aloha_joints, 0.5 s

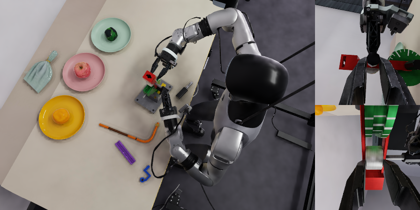R joints -86 -68 96 1 -93 19 -42, 307 -22 180, 19 96 -23, -98 19 -1, 24. L joints -3 28 -7 -26 44 -34 -11, 249 19 176, 56 -81 18, -4 -25 -97, 15. Camera 153 304 972, 12 -27 -96, -91 -40 0
[-0.055, 0.485, -0.127, -0.448, 0.777, -0.589, -0.188, 0.19, -1.508, -1.189, 1.669, 0.025, -1.615, 0.338, -0.729, 0.30]

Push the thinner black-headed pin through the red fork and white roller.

[-0.085, 0.484, -0.133, -0.426, 0.767, -0.583, -0.199, 0.00, -1.508, -1.189, 1.669, 0.025, -1.615, 0.338, -0.729, 0.00]
